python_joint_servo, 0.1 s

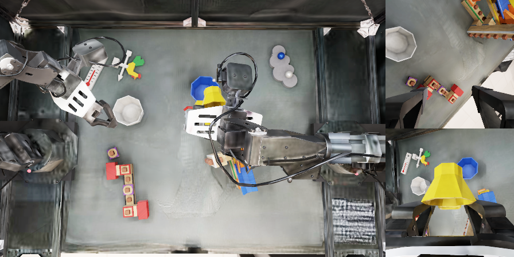R joints 0 4 -10 -23 78 95, 82 -26 284, 38 27 -88, -1 -95 -30, 44. L joints 38 -25 23 -29 81 -16, 74 204 280, -27 -43 -86, -50 -70 51, 58. Camera -8 10 864, 10 -1 -100, 1 -100 1
right.servo_j([-0.007, 0.072, -0.176, -0.409, 1.363, 1.665])
right.gripper.move(0.044)
left.servo_j([0.671, -0.444, 0.402, -0.503, 1.422, -0.282])
left.gripper.move(0.058)

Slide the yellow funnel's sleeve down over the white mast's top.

right.servo_j([-0.045, -0.013, -0.109, -0.233, 1.304, 1.824])
right.gripper.move(0.026)
left.servo_j([0.526, -0.594, 0.504, -0.380, 1.352, -0.168])
left.gripper.move(0.059)
